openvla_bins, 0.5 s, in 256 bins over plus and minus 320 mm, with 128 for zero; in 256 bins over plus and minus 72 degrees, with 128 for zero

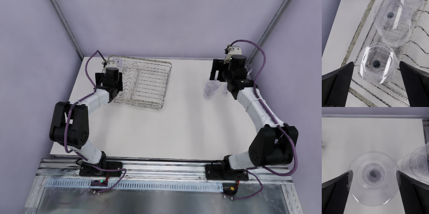R 298 -175 863, 0 -54 84, 100 2 1, 82. L -296 -123 959, -39 -40 83, 92 -10 39, 82. Camera 889, 1 -50 -87

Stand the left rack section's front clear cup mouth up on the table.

128 128 127 128 128 128 192 128 128 128 128 128 128 232
